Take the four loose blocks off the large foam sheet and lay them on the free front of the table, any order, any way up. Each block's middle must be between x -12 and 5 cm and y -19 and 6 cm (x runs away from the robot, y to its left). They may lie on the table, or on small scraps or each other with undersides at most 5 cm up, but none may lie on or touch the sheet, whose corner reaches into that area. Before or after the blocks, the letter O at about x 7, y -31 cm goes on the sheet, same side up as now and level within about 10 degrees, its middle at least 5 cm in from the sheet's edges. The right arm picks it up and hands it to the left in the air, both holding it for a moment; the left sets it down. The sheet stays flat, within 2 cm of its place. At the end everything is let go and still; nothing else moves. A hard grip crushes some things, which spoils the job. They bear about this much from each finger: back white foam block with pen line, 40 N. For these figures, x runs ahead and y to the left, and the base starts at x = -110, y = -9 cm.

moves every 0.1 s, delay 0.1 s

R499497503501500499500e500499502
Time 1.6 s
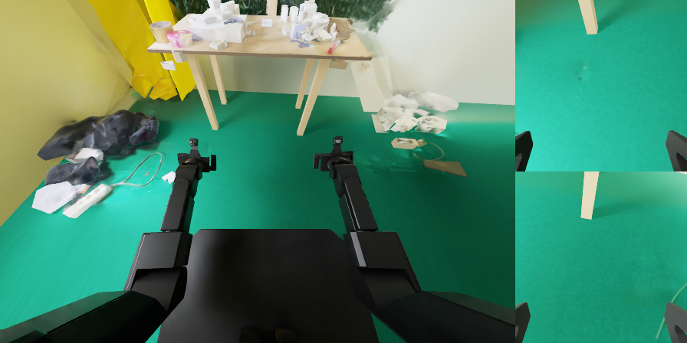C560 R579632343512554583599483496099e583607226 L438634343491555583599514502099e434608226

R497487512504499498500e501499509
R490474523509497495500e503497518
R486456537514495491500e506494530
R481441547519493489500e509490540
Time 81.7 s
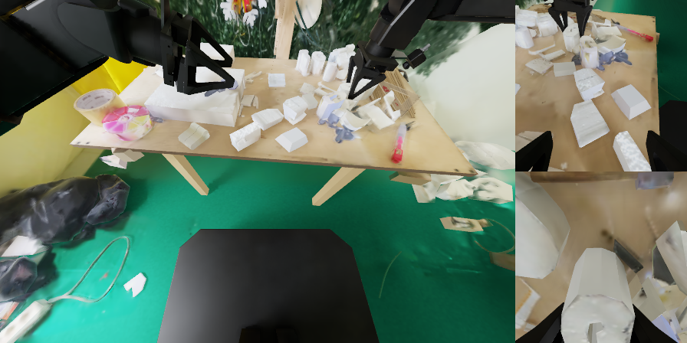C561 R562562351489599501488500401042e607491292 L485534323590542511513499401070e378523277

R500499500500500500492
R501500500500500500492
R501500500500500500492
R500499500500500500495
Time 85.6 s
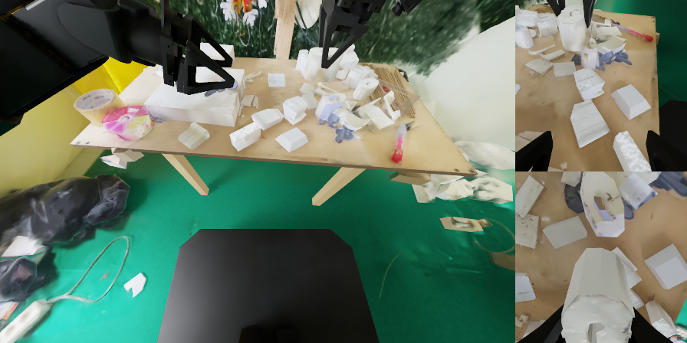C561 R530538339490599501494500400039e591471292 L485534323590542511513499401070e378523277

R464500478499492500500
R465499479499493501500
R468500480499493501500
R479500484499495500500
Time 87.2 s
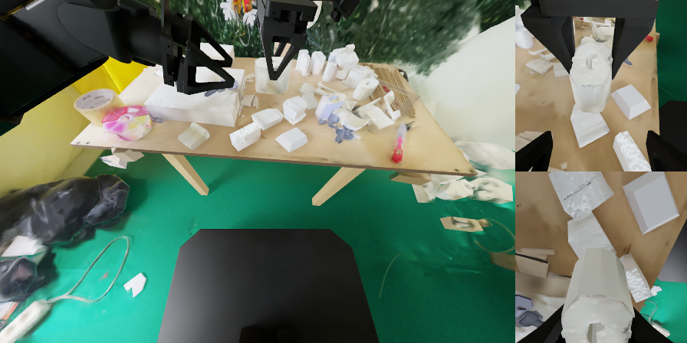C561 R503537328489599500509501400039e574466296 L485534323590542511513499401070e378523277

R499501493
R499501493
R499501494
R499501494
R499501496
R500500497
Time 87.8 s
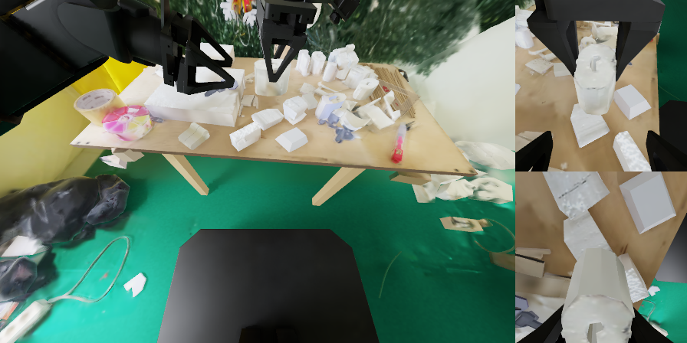C561 R503538327490599499510500400039e574466296 L485534323590542511513499401070e378523277

hold
hold
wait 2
L507503501500501499500
L514507503
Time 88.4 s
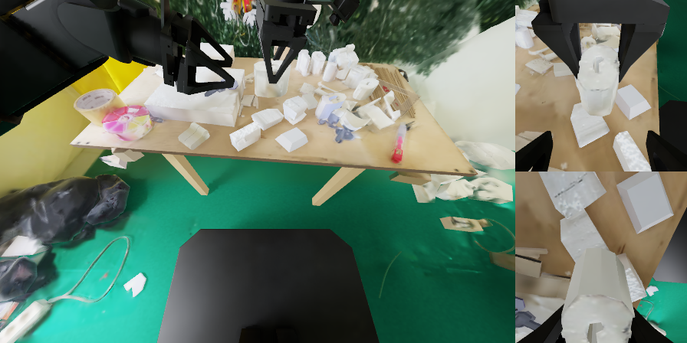C561 R503538326490599498510500401039e574466296 L485534323590541511513499401070e379523277

L523513504
L528513502
L525512500
L519511500
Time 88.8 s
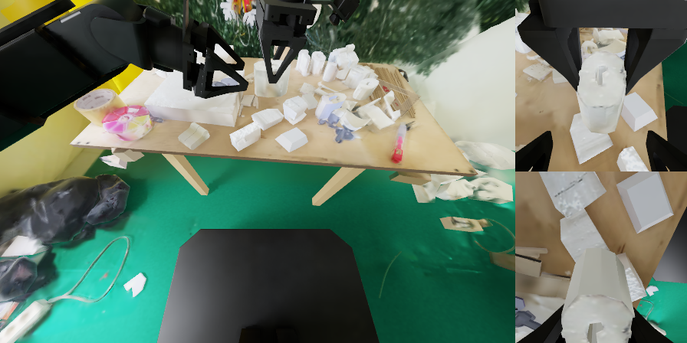C561 R503538326490599498510500401039e574466296 L492537325591540512513500401070e382525281

L517509500
L516508499
L514508499
L512507499
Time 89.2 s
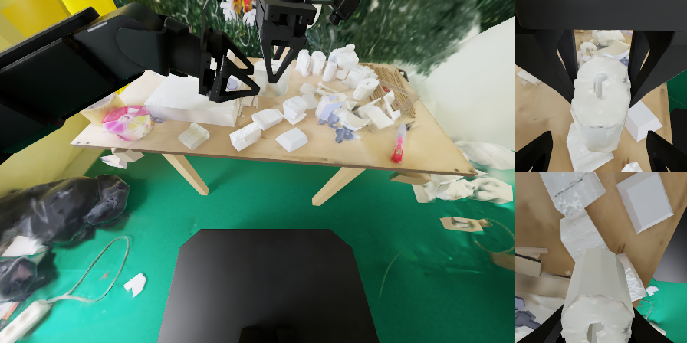C561 R503538326490599498510500401039e574466295 L496539325591540511513500401070e385527285

L512507499
L512506500
L512507499
L510506500
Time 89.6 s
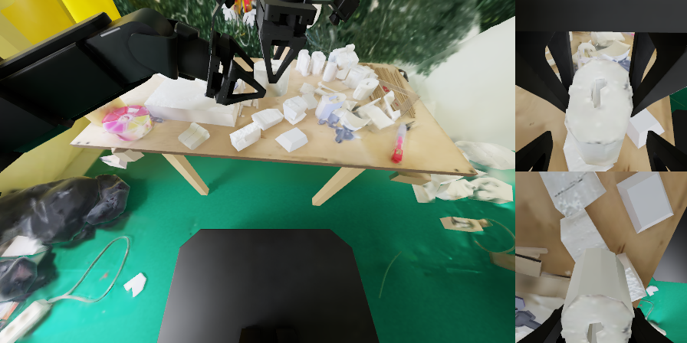C561 R503538326489599499510500401039e574466295 L499540326591540511512500401070e386528287

L507505499500501500495
L505504500500501500495
L504504500500501501492
L504503500500501501492
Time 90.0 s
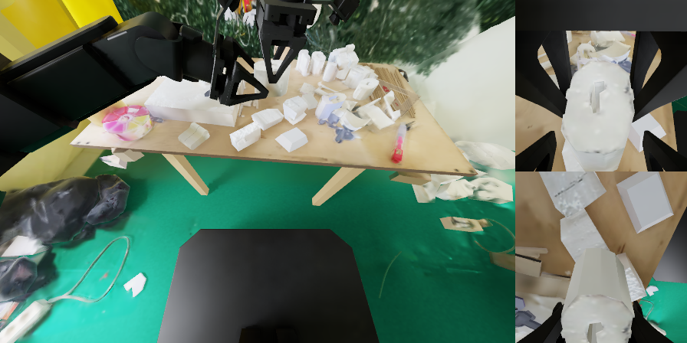C561 R503538326489599499510500401039e574466295 L500541326591540511512500401063e387529287

L504502500500501501492
L504501500500501500492
L502500500500500500492e502504501
L501500500500500500492
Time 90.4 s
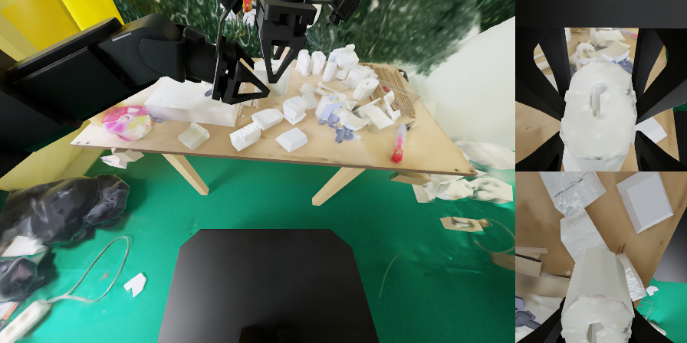C561 R503538326489599499510500401039e574466295 L501542326591540511512500401050e388529288

L501500499500501500492
L500497500500500500492
L500497501500500500492
L500498500500500500492
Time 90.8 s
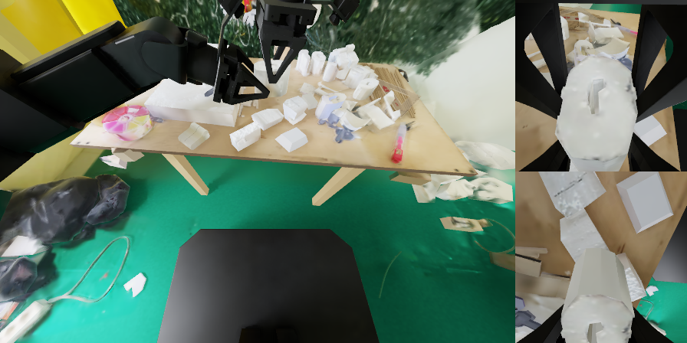C561 R503538326489599498510500401039e574466295 L501543325591541510511499401040e388530288

L500498500500500499492
L500498500500500499492
L500498500500500500495
L500499500500500500495
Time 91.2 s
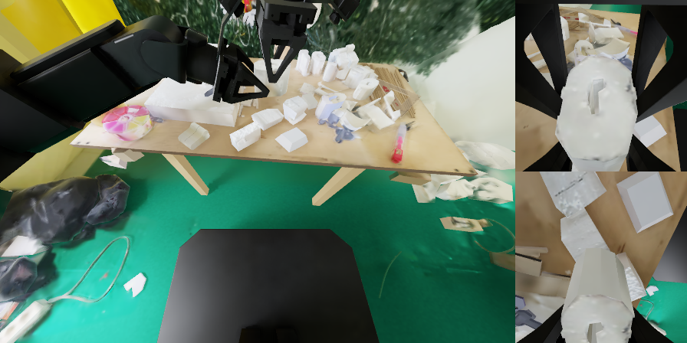C561 R503537326489599499510500401039e574465295 L501543326591541510511499401037e388530288

L500499500501500500506
hold
hold
hold
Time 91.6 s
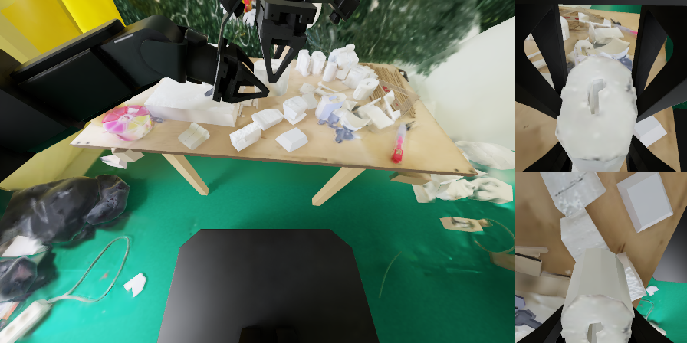C561 R503537326489599499510500401039e574465295 L501543326591541510511499401037e388530288

R500501500499499500527
R500501500500499500527
R499500502500500500519
L500502500
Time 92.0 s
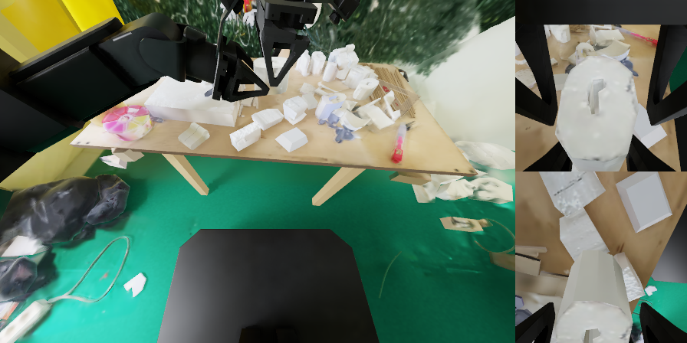C561 R503537326489599498511500401063e574465295 L501542326591540510511500401037e388530288

hold
L500502500
hold
R505493502
R509485502
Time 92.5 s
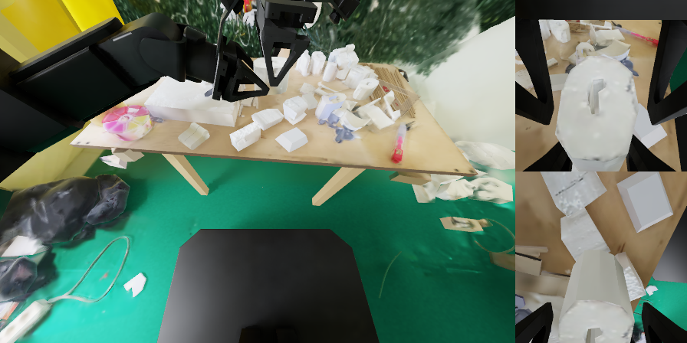C561 R503537326489599498511499401065e574465295 L501542326591540510511500401037e388530288

R519477504 L494501502500498500500
R528470507 L488501506499496500500
R523473507503502502500 L487501506499496500500
R522480506502502501500e514488484 L475502511499493500500
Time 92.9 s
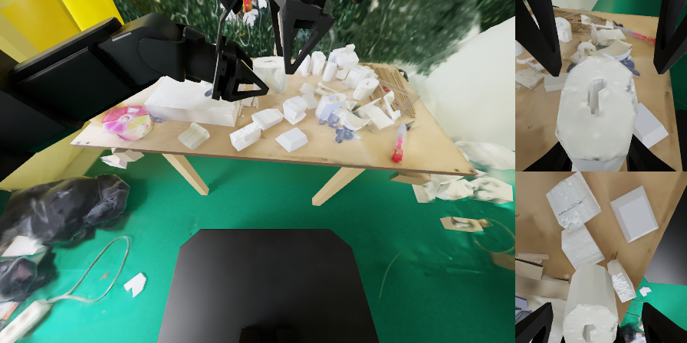C561 R510531327490599497512498401065e579464292 L500542326591541512513500401037e387530287

R525484504e513490485 L466502515499491500500
R531483507 L460502519500489500500
R521487507502503501500 L461500520500488499500
R509493503 L461501520499489500500
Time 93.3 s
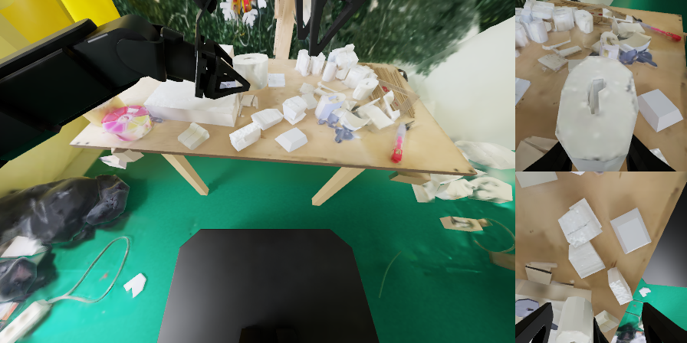C561 R518526328489599497512498401065e584462288 L490542331589540521523500403037e382528281

R502496500 L459502520499488500500
R502496500 L469501516500491500500e489503483
R502496500 L470502514499491500500e490504483
R502496500 L467502517499490499500
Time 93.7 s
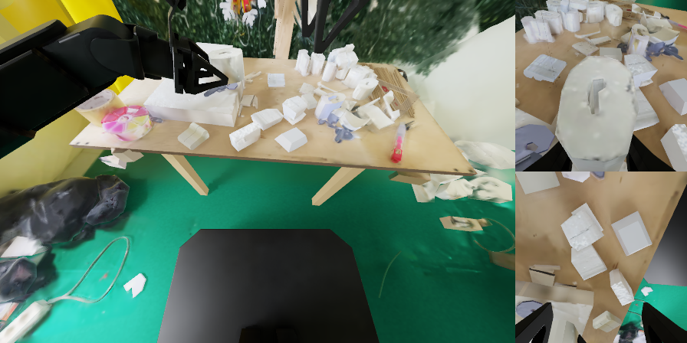C561 R519526328489599497511499401065e585462288 L478543337586540531534500406037e377528274

R501497500 L459501519500488500500
L466500516500491500500
L469501514500492500500
L466501516499490500500
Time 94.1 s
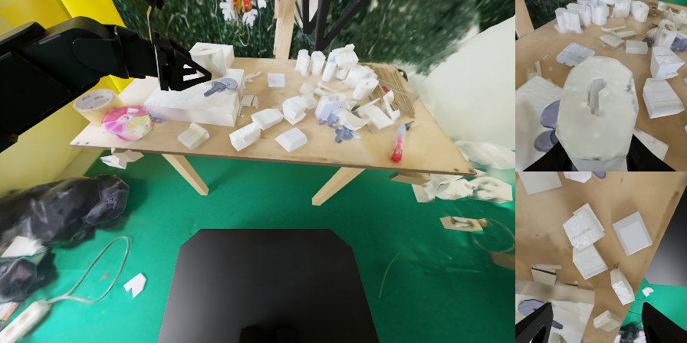C561 R519525328489599498511500401065e585461287 L468543343582540540544500410037e374527269

L457502519499487500500
L467500515500491500500
L468503514500491500500
L465503516500490500500
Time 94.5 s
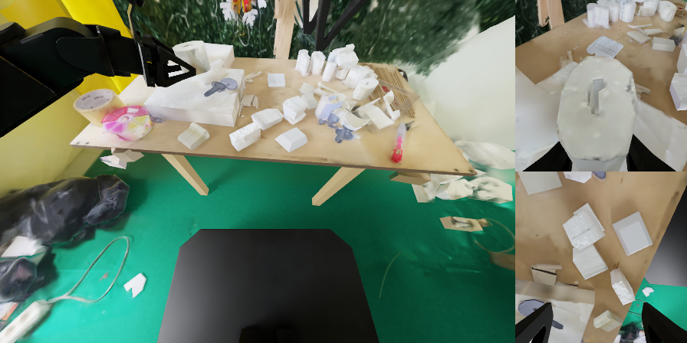C561 R519525328489599498511500401065e585461287 L458543348578540549553500415037e371526265

L459504517499489501500
L466513514499491500500
L477522509500494500500e497510492
L485528503499496501500e499512494
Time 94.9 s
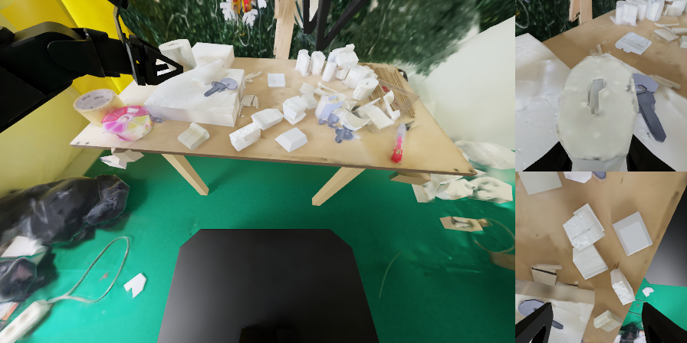C561 R520525328489599498511500401065e585461287 L447546353572540557562500421037e370526262

L492522502498497499500
L495512501
L495509501
L495508501500499501531
